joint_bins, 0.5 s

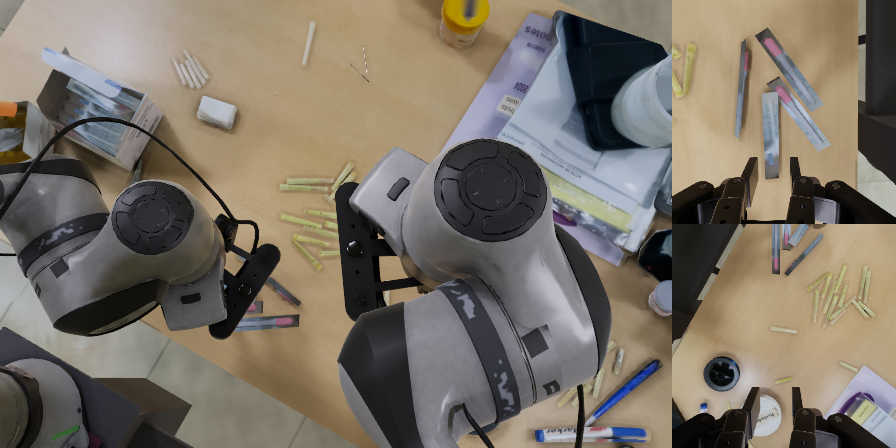R joints -90 28 127 -135 -24 115 -73, 385 -68 292, 0 0 -100, 83 55 0, 30. L joints -36 -13 14 -172 9 157 62, 280 178 85, -2 1 -100, -100 7 2, 30. Camera 240 -39 1095, 18 10 -98, 48 -87 0

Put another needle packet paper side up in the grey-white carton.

128 128 128 128 128 128 128 88 125 141 128 129 121 141 132 88
